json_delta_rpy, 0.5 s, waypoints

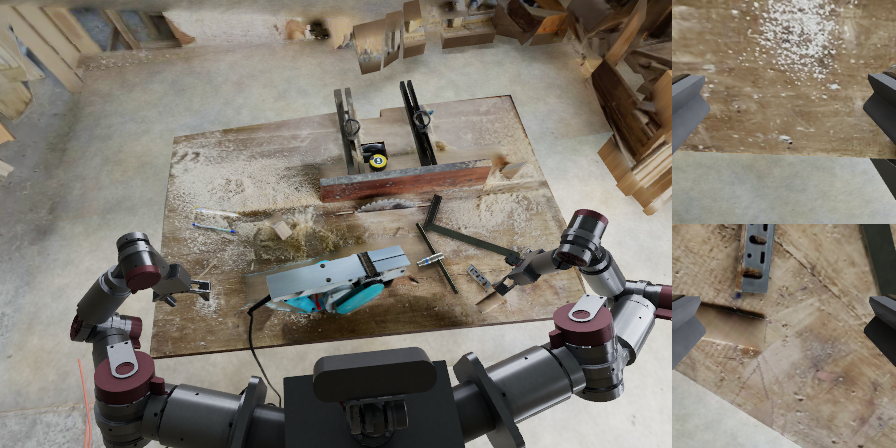R 308 -466 103, 27 0 -96, 62 -77 18, 82. L 326 443 103, -3 -2 -100, 6 -100 2, 82. Camera -88 44 1210, 49 -3 -87, -10 -99 -2

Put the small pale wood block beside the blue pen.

{"right": {"position": {"x": -2.0, "y": -1.2, "z": -1.0}}, "left": {"position": {"x": 97.9, "y": -141.1, "z": -43.6}, "rotation": {"roll": -0.3, "pitch": -2.8, "yaw": 17.7}}}
